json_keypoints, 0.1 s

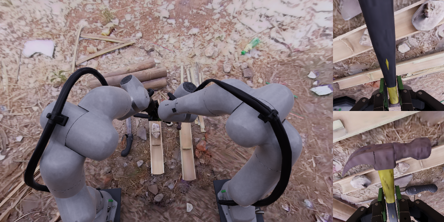R 424 -21 159, 8 33 -94, -97 26 0, 25. L 433 13 162, -11 -41 -91, 97 -26 0, 25. Camera -157 2 1194, 52 -3 -85, -7 -100 -1
{"right": {"points": [414.1, -60.1, 272.2, 446.2, -26.4, 159.3, 402.4, -14.8, 159.4]}, "left": {"points": [446.3, 62.2, 270.8, 454.9, 7.5, 162.0, 411.4, 19.1, 162.0]}}

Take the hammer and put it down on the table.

{"right": {"points": [413.8, -59.8, 275.7, 458.7, -29.4, 162.7, 389.3, -11.0, 162.9]}, "left": {"points": [445.7, 62.7, 269.3, 442.1, 11.6, 160.3, 422.8, 16.7, 160.4]}}
